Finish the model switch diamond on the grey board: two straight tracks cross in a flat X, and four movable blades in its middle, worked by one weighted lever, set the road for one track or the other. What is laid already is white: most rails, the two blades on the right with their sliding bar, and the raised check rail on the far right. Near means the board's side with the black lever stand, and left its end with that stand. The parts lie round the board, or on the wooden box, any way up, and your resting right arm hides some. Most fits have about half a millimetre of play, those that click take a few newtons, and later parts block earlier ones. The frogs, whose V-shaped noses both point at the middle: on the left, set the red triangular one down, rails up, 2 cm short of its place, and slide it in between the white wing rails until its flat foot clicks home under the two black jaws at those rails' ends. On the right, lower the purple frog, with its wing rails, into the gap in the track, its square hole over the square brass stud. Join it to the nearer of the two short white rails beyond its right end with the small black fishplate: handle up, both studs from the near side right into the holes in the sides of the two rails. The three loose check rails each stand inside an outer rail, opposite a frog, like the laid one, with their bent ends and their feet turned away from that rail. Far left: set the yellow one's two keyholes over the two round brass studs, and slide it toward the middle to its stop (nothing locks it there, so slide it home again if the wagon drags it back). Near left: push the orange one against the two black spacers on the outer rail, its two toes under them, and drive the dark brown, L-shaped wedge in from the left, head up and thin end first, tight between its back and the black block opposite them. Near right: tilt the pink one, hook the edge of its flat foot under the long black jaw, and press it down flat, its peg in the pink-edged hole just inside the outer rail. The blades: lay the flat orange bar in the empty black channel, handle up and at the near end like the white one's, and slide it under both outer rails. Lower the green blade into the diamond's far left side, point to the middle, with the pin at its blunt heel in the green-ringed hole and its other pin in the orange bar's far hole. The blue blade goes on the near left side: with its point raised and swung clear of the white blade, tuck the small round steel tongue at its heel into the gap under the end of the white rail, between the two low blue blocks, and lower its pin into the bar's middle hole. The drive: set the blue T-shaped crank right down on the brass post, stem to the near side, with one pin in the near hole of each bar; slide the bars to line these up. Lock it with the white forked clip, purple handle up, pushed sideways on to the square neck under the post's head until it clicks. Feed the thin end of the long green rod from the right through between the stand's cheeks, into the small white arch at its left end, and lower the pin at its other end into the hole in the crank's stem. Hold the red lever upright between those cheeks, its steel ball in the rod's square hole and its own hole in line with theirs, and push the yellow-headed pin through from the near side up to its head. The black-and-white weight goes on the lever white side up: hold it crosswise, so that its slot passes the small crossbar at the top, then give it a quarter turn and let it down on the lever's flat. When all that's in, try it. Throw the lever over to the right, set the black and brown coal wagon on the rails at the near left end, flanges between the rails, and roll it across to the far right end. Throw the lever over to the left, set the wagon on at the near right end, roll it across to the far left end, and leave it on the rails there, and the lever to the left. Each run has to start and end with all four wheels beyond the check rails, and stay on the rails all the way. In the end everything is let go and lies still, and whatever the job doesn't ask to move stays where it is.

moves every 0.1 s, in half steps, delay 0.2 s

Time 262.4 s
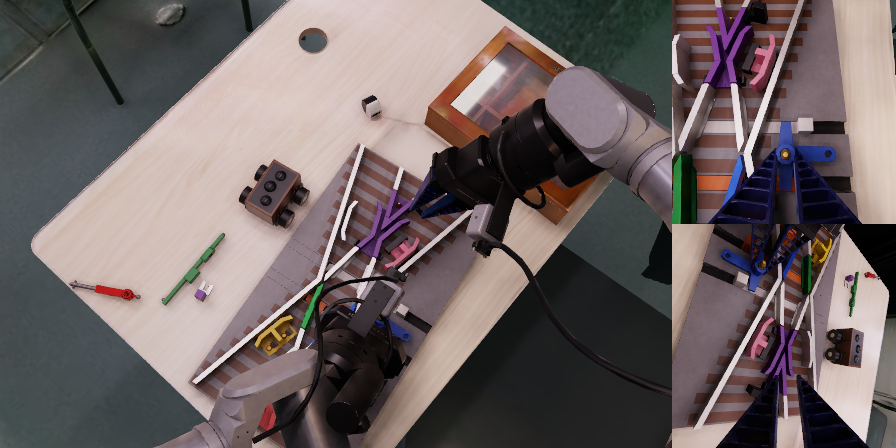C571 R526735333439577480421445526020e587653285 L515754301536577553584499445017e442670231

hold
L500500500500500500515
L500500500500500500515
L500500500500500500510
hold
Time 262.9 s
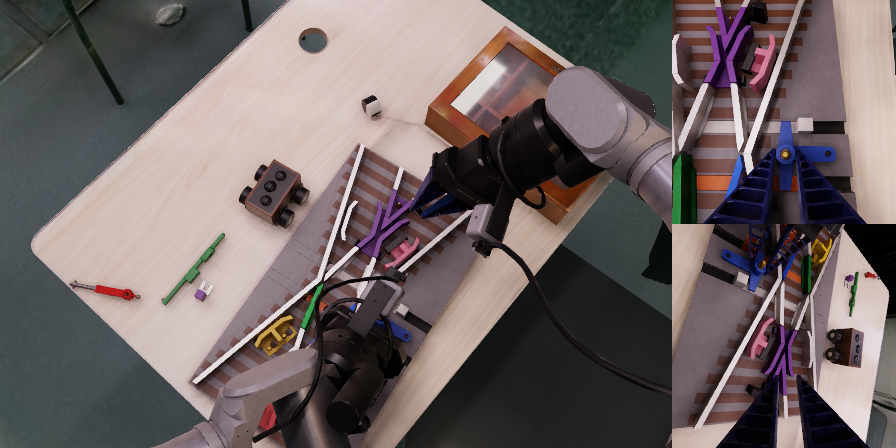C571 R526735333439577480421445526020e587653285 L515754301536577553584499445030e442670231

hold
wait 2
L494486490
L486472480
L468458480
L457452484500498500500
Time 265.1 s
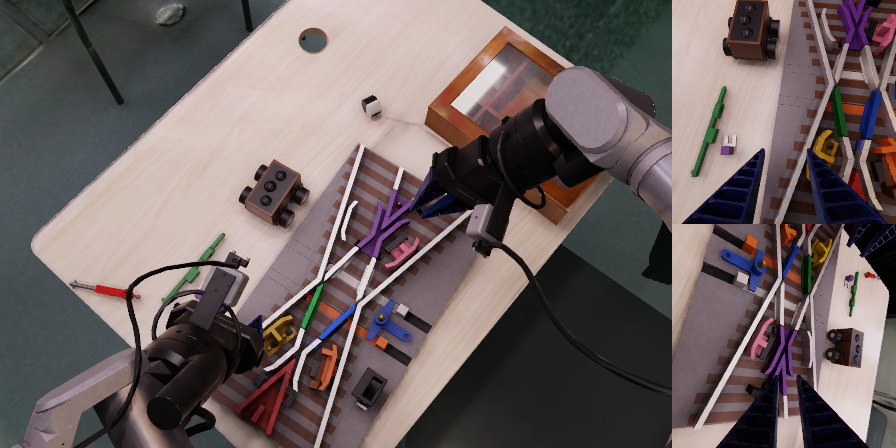C571 R526735333439577480421445526020e587653285 L465742302527578557590500457042e410654220

L457508506
L466512504500496502500
L470514505
L470516503500496500500
L474514504
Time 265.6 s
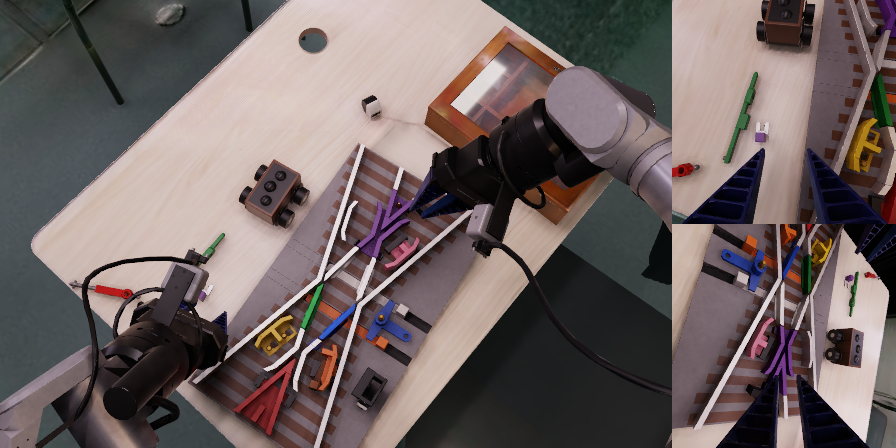C571 R526735333439577480421445526020e587653285 L454746304524578557592501460042e407652219

L479512501e501494504
L481508502
L485506503500498502500
L485508503
L485508501
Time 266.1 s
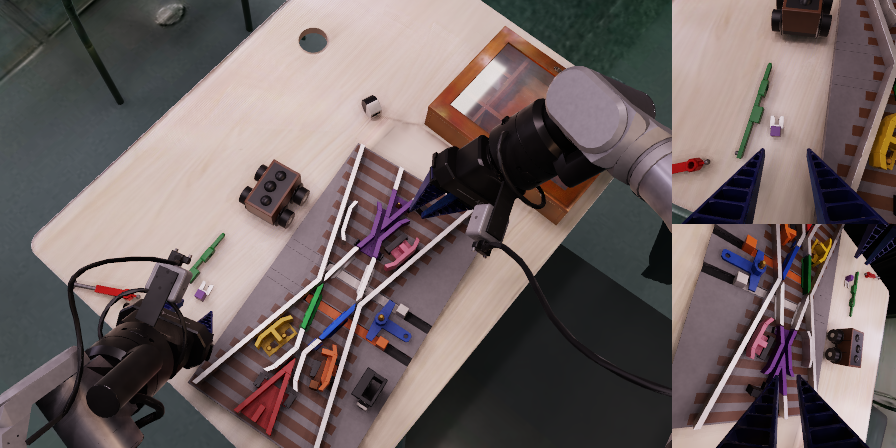C571 R526735333439577480421445526020e587653285 L450748304523578558592501462042e407652219

L487508501
L494504501
hold
hold
hold
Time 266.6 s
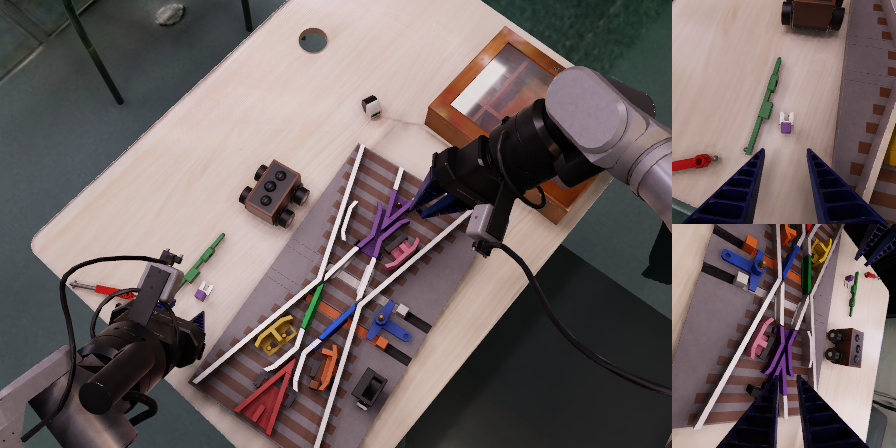C571 R526735333439577480421445526020e587653285 L447750305523578558593501463042e408652220

L501506504500500500480
L504512509500502500480
L504516511500504498488
L501514513
L498512510500502500500
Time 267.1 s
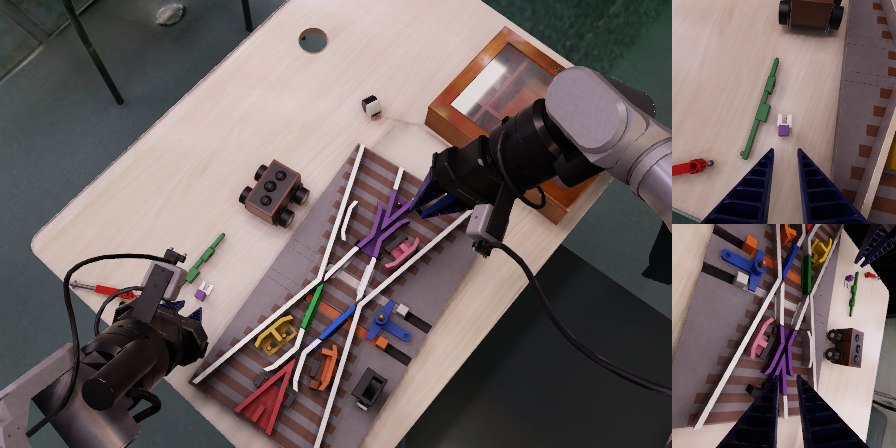C571 R526735333439577480421445526020e587653285 L449752306525578557592500461024e410652221

L502512511498504500500
L499514512
L497512514500504500500e516506512
L498514508e511512505
L500512510
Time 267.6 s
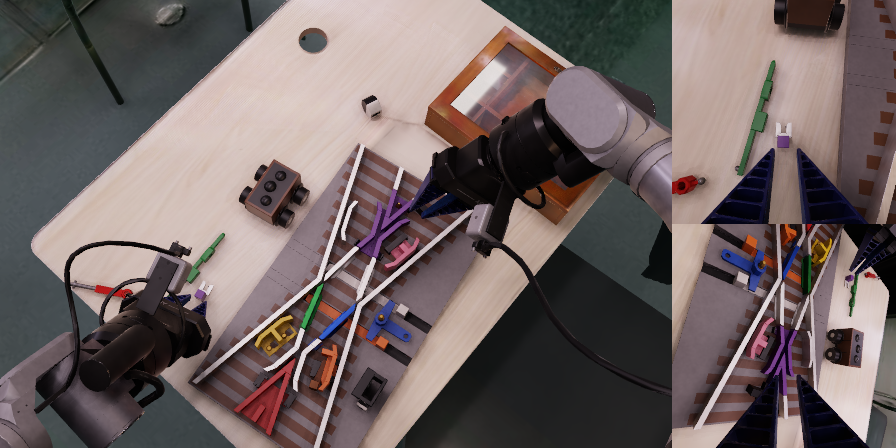C571 R526735333439577480421445526020e587653285 L449755308527579556591499457023e414652226

L503506507
L499508506
L501510506e504526491
L501508504e503526488
L500506502
